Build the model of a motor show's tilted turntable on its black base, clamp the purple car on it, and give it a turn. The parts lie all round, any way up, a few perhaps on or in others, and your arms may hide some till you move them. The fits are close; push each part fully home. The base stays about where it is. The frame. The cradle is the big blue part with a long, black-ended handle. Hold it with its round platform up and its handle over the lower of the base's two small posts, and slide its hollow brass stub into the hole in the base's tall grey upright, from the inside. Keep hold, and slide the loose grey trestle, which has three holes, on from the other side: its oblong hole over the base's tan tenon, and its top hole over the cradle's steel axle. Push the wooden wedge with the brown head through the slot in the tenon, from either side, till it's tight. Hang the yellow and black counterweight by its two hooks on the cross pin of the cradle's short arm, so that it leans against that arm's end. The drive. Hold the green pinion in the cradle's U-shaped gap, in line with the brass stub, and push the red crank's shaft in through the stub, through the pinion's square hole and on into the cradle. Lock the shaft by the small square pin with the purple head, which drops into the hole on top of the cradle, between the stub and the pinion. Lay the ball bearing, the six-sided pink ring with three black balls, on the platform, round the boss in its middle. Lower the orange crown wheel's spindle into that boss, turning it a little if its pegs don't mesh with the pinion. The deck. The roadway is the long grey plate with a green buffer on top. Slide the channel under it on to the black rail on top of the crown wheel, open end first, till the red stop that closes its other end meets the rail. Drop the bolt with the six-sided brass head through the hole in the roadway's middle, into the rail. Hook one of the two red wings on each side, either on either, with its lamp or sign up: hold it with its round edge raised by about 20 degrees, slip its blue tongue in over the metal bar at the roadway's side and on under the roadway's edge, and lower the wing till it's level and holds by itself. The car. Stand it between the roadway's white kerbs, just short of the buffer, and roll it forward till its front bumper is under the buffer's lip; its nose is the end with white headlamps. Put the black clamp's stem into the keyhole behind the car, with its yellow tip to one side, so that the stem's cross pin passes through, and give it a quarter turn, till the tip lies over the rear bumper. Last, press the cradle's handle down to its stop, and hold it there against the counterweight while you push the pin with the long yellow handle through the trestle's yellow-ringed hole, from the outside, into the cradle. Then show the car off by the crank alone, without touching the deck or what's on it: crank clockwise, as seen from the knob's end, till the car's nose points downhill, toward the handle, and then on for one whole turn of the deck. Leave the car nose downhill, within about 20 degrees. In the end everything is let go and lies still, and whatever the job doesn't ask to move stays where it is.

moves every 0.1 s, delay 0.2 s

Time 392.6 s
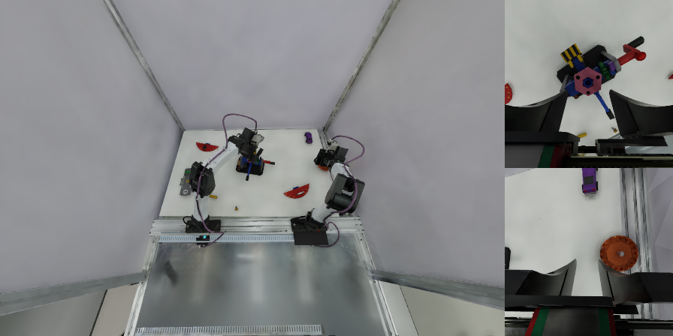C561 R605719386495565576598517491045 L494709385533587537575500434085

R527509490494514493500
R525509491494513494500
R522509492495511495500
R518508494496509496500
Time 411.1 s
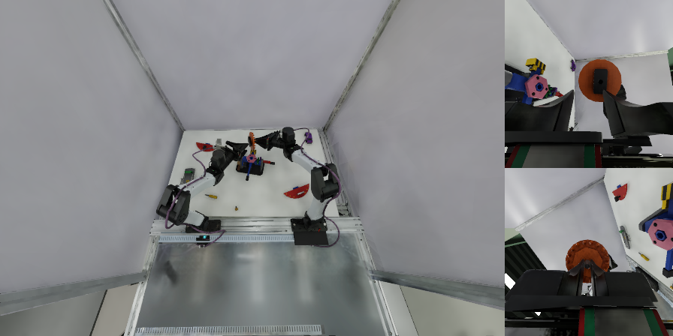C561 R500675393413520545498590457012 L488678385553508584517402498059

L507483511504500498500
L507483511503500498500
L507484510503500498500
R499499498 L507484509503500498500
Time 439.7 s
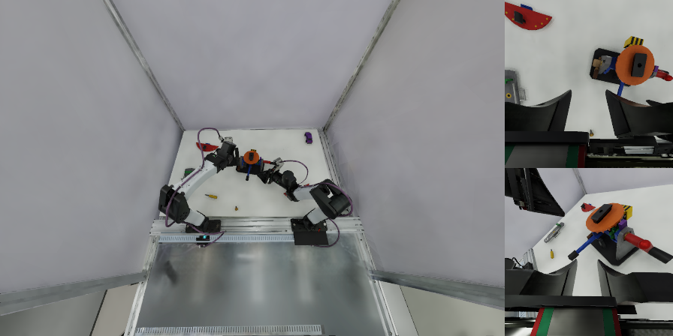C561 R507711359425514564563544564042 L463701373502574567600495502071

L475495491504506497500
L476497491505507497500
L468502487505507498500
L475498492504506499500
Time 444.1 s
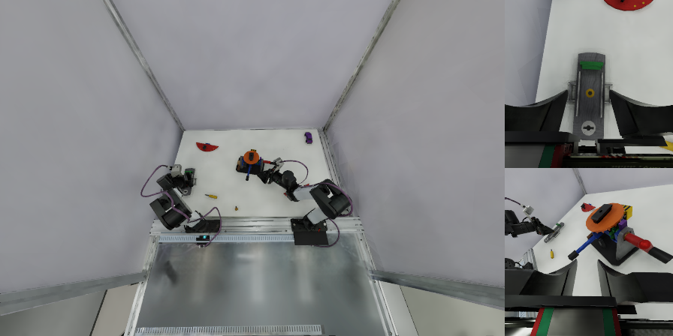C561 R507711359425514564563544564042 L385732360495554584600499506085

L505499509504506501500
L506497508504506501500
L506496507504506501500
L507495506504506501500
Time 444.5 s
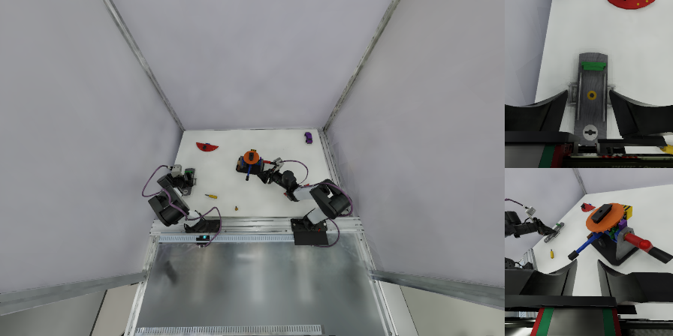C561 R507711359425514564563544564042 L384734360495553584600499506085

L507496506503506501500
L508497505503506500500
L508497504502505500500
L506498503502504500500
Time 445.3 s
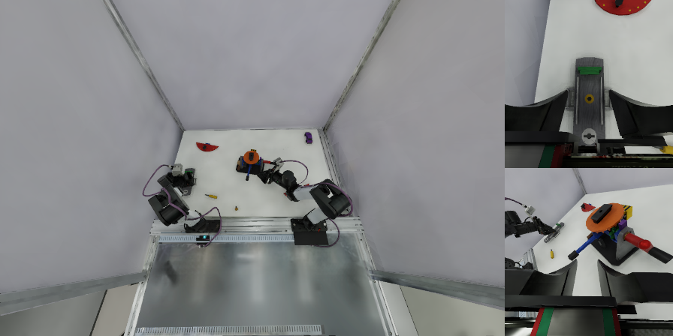C561 R507711359425514564563544564042 L385732362499550586600499502085

hold
hold
L499504505
L500507511
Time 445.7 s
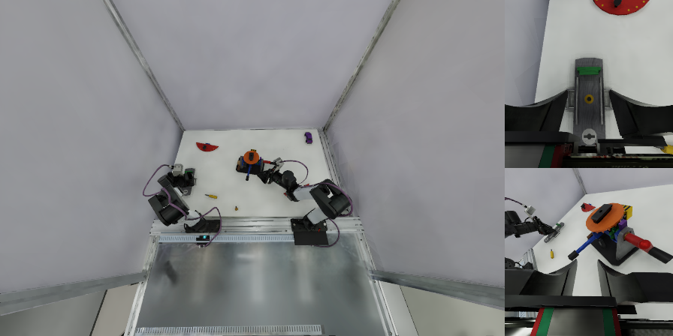C561 R507711359425514564563544564042 L386732362499550586600500501085

L499509515
L495507517
L490499514502496501500
L490498514501495500500
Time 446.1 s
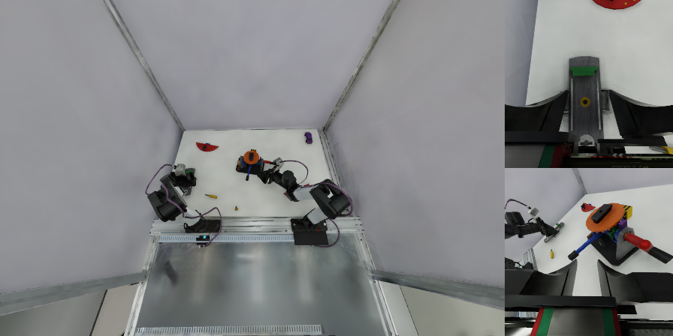C561 R507711359425514564563544564042 L388736364502552586600499498085

L490500513500495499500
L491500512499495499500
L491502511499495499500
L492503510498495499500
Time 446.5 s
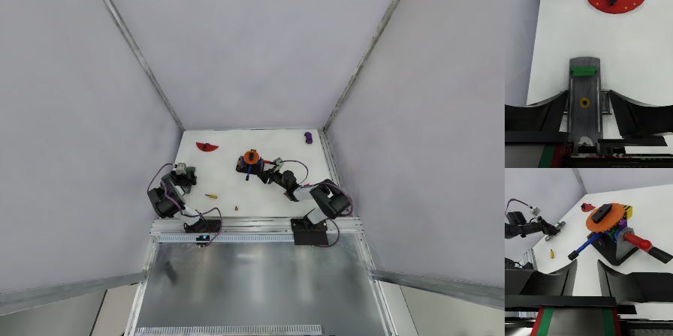C561 R507711359425514564563544564042 L388736367502549587600501497085

L492504510498495498500
L492504509498495498500
L493505507497495497500
L493506506497495497500
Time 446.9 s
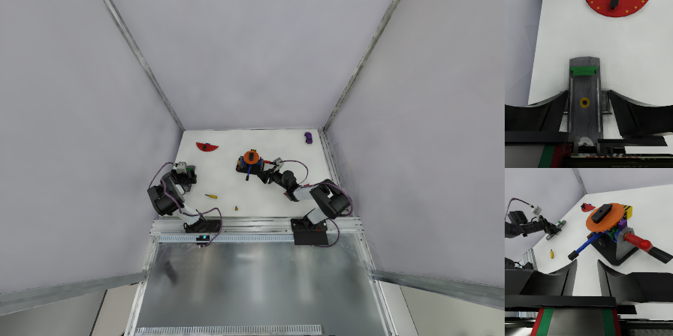C561 R507711359425514564563544564042 L387736370501548588600502497085

L494506505496495497500
L494506504496495497500
L495506502496495497500
L495506501496495497500
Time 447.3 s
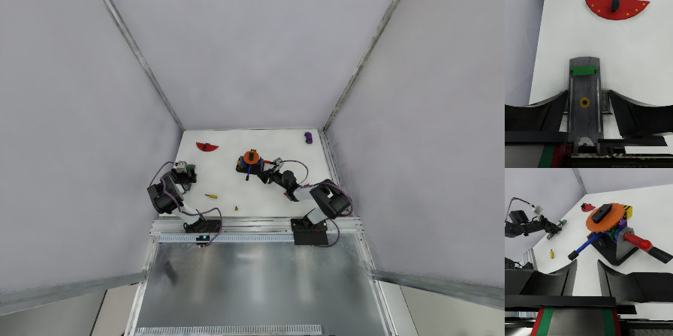C561 R507711359425514564563544564042 L387737372501547588600503497085

L495506501496495496500
L495506501496495496500
L495506500496496497500
L497506498496497497500
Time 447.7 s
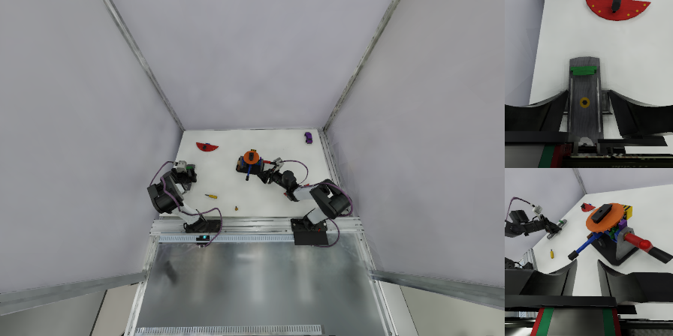C561 R507711359425514564563544564042 L386737372501547588600503498085

L498506496496497498460
L498506496496498498460
L501506496497499498460
L503506496497500498460
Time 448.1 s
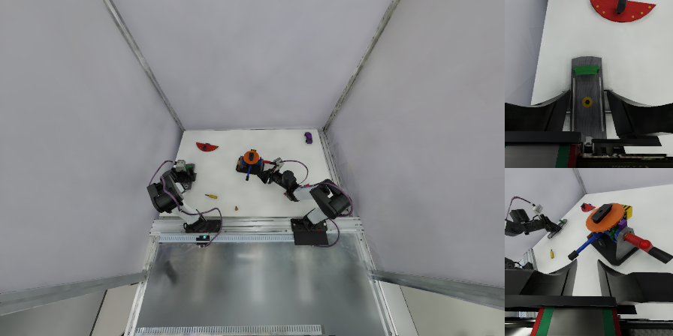C561 R507711359425514564563544564042 L385736373498548588600502501072

L502506495498500498460
L502506495498500498460
L502506495
L502506495
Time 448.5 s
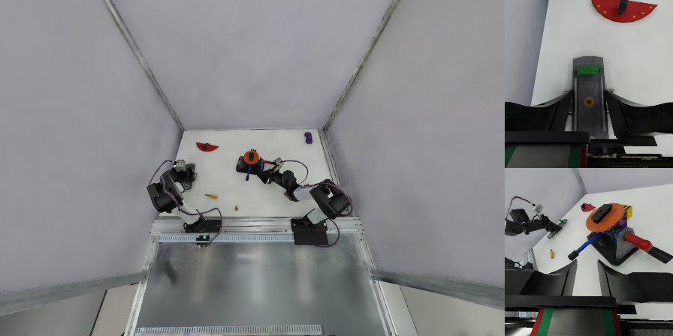C561 R507711359425514564563544564042 L385736373498548587600502501068

L502506495
L503506495
L502506495
L502506495
L502506495
L503506496
L503506496
L503506496
L503506496
L503506496
L503506496
L501493498499500499490
L500479500500500500490
L503464507
L504450514
L506445530503501503490
L506441545506502505490
L507443551507502506490
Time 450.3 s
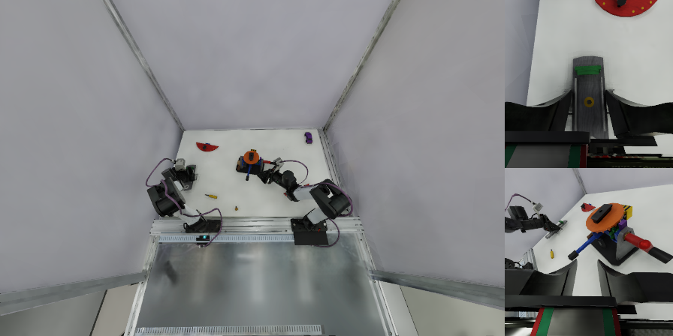C561 R507711359425514564563544564042 L387734372500556583600496502068

L503454539508501506490
L504460539508500505490
L507464540507499505490
L512460549507500505490
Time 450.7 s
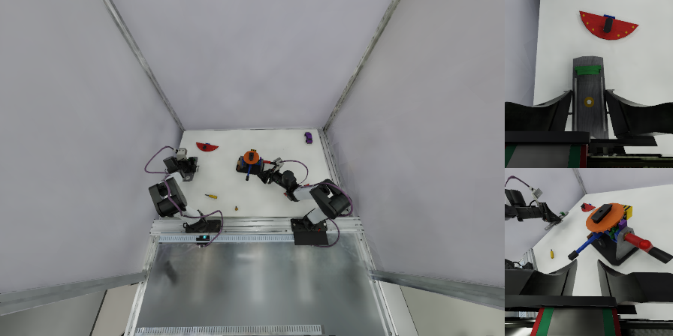C561 R507711359425514564563544564042 L391725382502558581600497500068

L508457544510500505490
L509455544512500505490
L510457543512499505490
L516456549511499505490
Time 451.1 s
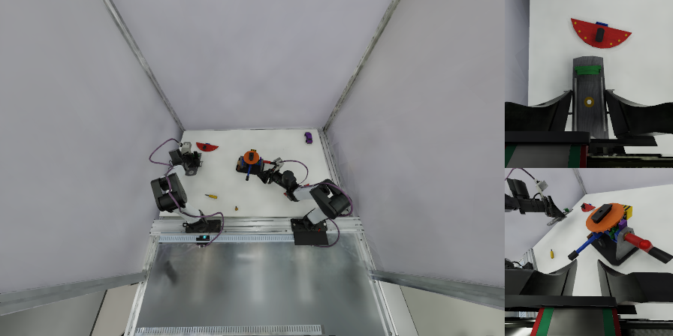C561 R507711359425514564563544564042 L398723391503562579600496499068

L514457544512501505490
L516455543513500504490
L516456542513499504490
L522454547512499504490
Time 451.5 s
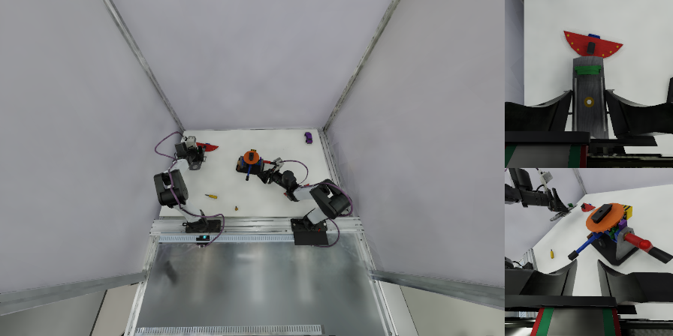C561 R507711359425514564563544564042 L404720399504563577600497498068

L519456542513500504490
L522455540514500503490
L522456538514499503490
L527454543514499503490
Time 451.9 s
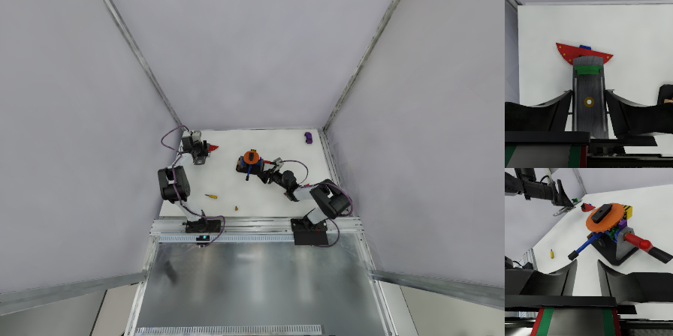C561 R507711359425514564563544564042 L411718406503564576600498497068

L522455539514500503490
L526454537514500502490
L527454535514499502490
L532453539515499502490
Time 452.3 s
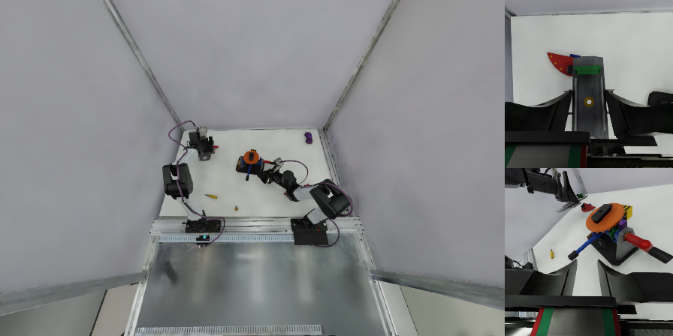C561 R507711359425514564563544564042 L419716413503565576600499496068

L526455534515499501490
L530455532515500500490
L530455531515499500490
L536452535515499501490
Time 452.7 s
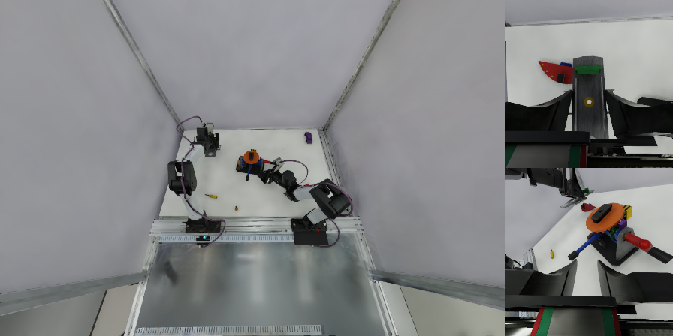C561 R507711359425514564563544564042 L429714418503565576600500496068

L529453531516499500490
L534454528516499500490
L533455525515499499490
L539453529516498499490
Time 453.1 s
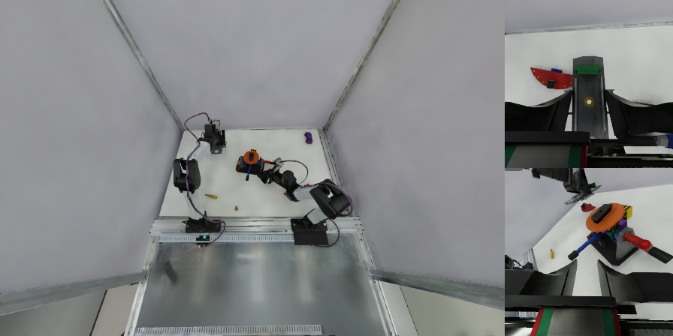C561 R507711359425514564563544564042 L439712422503565576600502495068

L531454527516499499490
L535454523516499498490
L536455521515499498490
L541453523516498498490
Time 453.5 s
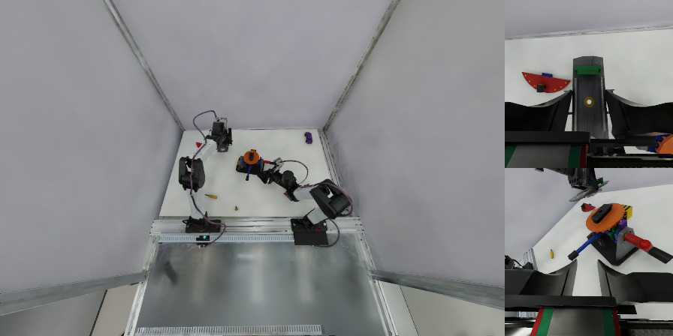C561 R507711359425514564563544564042 L449710425502564577600503495068

L534454522516498497490
L537455518516499497490
L537456516516498497490
L542454517516498497490
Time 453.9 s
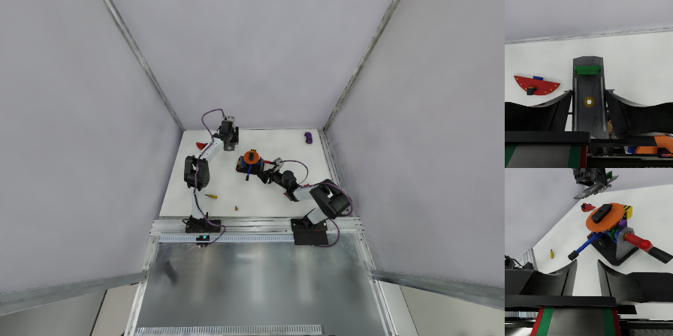C561 R507711359425514564563544564042 L460709426502563577600504494068

L534455517516498496490
L538456513516499495490
L537457511516498495490
L543456511516498495490
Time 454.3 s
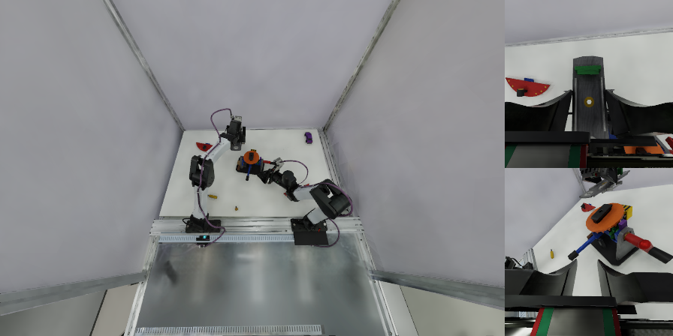C561 R507711359425514564563544564042 L472708426503562578600505493068

L535455513516498495490
L538458508516499494490
L534460505516498494490
L532461506516497494490
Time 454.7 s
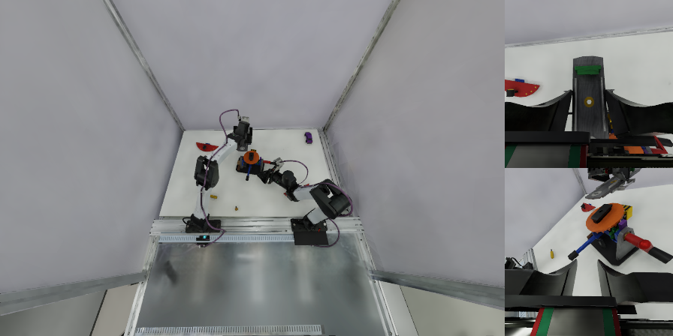C561 R507711359425514564563544564042 L482708424503561579600505492068

L531462507516497494490
L525461511515498493490
L519461512515498493490
L513462512515497492490
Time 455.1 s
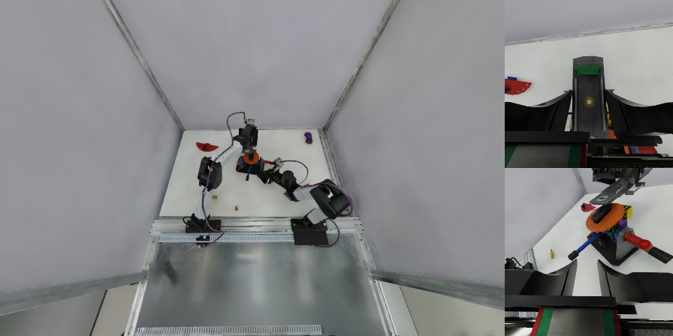C561 R507711359425514564563544564042 L490709421503560580599506492068

L512464511515497493490
L513467509515498493490
L514468509515499493490
L511470508514499493490
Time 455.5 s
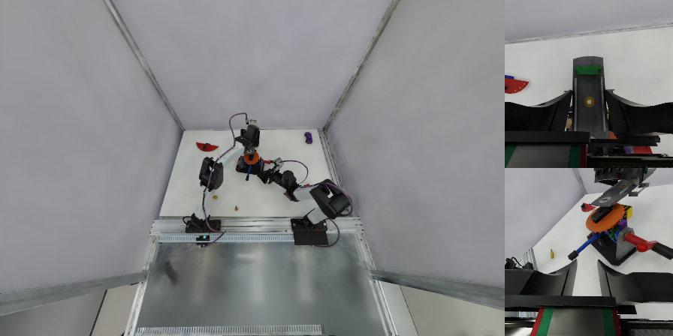C561 R507711359425514564563544564042 L492709420502559580600506493068

L509469508514499493490
L508470507514499493490
L507468507514499493490
L507463508514499492490
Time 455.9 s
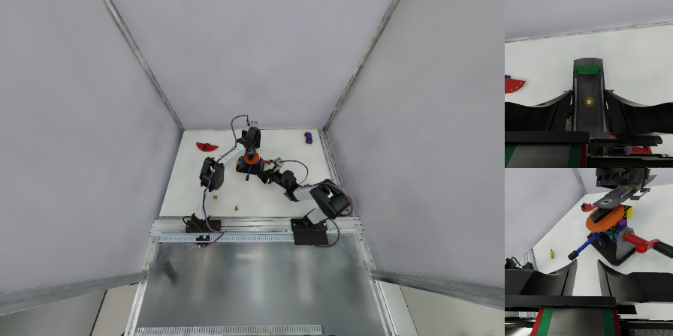C561 R507711359425514564563544564042 L494712419502559581600506493068

L508457509515499492490
L508454510515499492490
L508453511515499492490
L508453510515499492490
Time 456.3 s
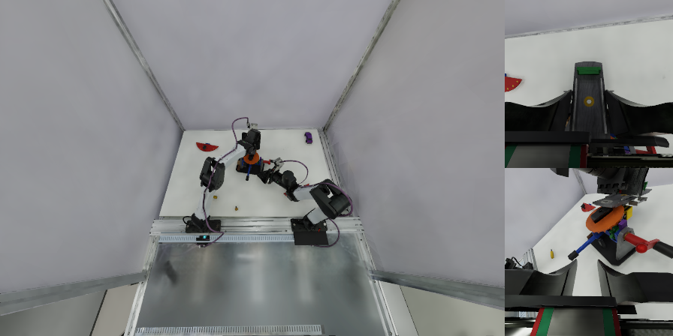C561 R507711359425514564563544564042 L494715418501559580600507493068

L507454510514499492490
L507455510513499493490
L506460511512499493490
L505472511509499495490
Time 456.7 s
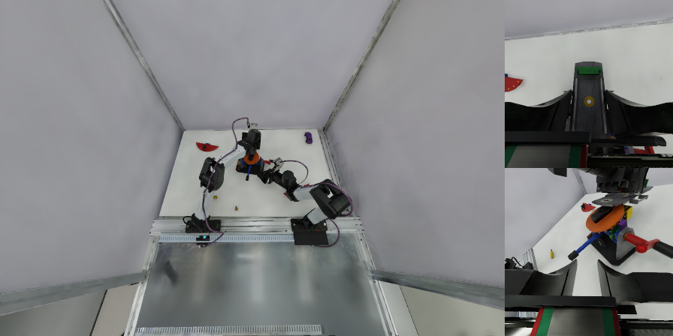C561 R507711359425514564563544564042 L494712418502557582600506494068

L504486509506500496490
L503498506
L502502503
L501504502
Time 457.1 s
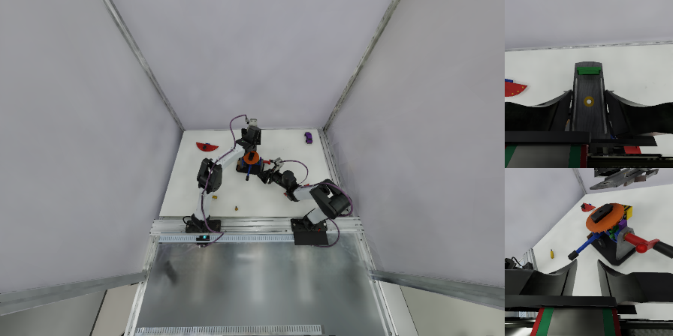C561 R507711359425514564563544564042 L495703421504548587600501495068

L500506501
L500506500
L500506500
L500506500
L500506500
L500506500
L501505500
L501505500
L501505500
